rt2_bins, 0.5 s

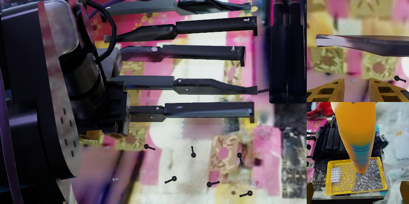R 191 -218 311, 83 0 -56, 0 -100 -1, 93. L 303 247 31, 6 0 -100, 6 -100 1, 23. Camera -109 2 714, 55 22 -81, 12 -98 -18

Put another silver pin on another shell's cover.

0 128 128 128 128 128 128 0 128 128 126 129 130 129 191
